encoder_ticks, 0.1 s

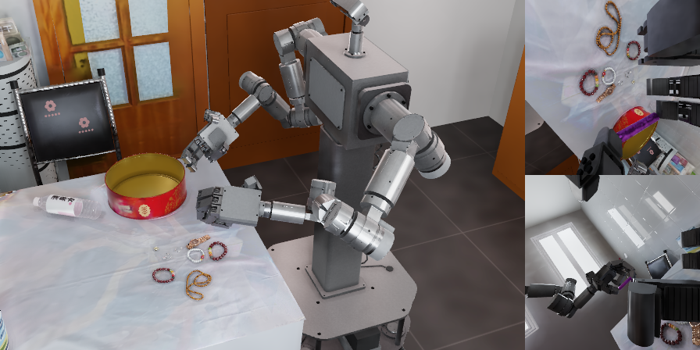R joints -102 104 -140 140 143 77 123, 425 -115 269, 24 85 46, -46 -32 83, 124, tips -60 -28 152, -102 -169 146, -78 -190 142, -6 -90 64. L joints -143 -59 -146 -110 -114 -87 36, 465 147 199, -4 -66 -75, 100 0 -6, 54, tips -57 77 133, -69 146 128, -37 149 126, -11 105 32. Torso joints 14. Base. Camera 818 1500 1271, -28 -78 -56, -94 33 0
885,3227,459,3635,3671,2922,3452,124,-60,-28,152,-102,-169,146,-78,-190,142,-6,-90,64,416,1375,385,799,752,1058,2453,54,-57,77,133,-69,146,128,-37,149,126,-11,105,32,14,0,0,2048

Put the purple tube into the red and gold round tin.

886,3226,451,3633,3665,2923,3463,84,-59,-52,145,-82,-138,145,-58,-157,143,-5,-90,64,449,1355,361,843,847,1066,2326,51,-57,76,133,-69,146,128,-37,149,126,-11,105,32,14,0,0,2048
